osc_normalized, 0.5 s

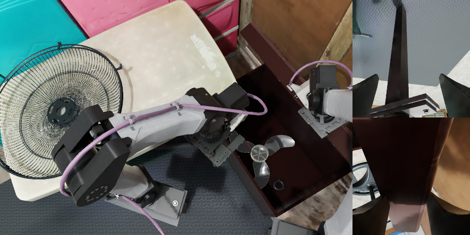R 346 -241 659, 26 -31 -92, 66 -63 40, 48. L 158 98 742, 0 -5 -100, -48 -87 5, 87. Camera -1 2 1473, 30 26 -92, 30 -94 -17

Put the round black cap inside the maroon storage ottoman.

[0.000, 0.000, 0.000, 0.000, 0.000, 0.000, 0.02, 0.160, 0.409, 0.311, 0.022, -0.073, 0.501, -1.00]
